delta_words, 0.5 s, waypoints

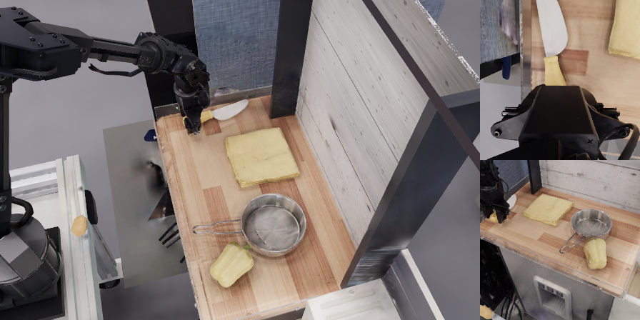R -90 651 545, -3 99 12, 33 13 -94, 35. Camera 673, 0 82 58, 100 0 0

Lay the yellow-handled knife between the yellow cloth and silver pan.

R right 1 down 3 away 8 tipnear 6 ccw 4 tipright 3 open 1
